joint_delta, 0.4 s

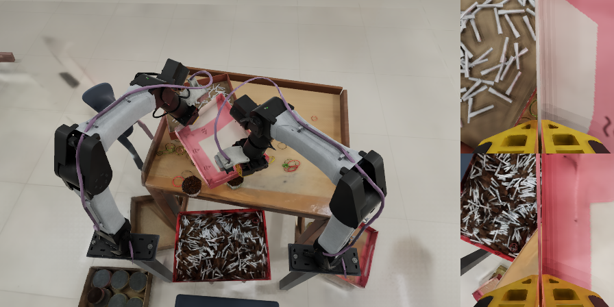R joints 44 98 90 -77 -20 -76, 195 -44 176, -18 30 -94, 86 51 0, 2. L joints -22 101 90 -53 8 15, 386 127 174, 35 -29 -89, -64 -77 0, 2. Camera -177 -38 881, 52 4 -85, 7 -100 0

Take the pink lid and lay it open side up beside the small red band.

R500500500504500500498 L498500500500500499539
